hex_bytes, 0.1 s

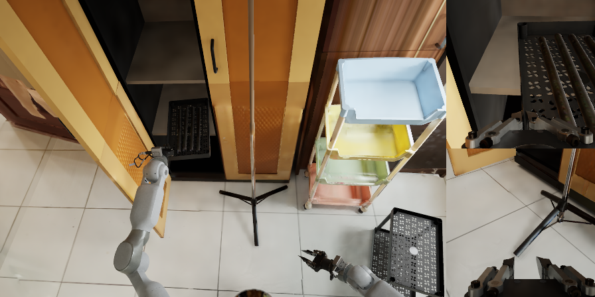R 235 1501 391, -61 61 49, 63 0 78, 28. L -392 1273 887, -4 54 84, 100 1 5, 4. Camera 1839, -7 83 55, 100 9 0

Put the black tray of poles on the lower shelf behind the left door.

800800800800800800B3F81C82287E7D77FD801FFF
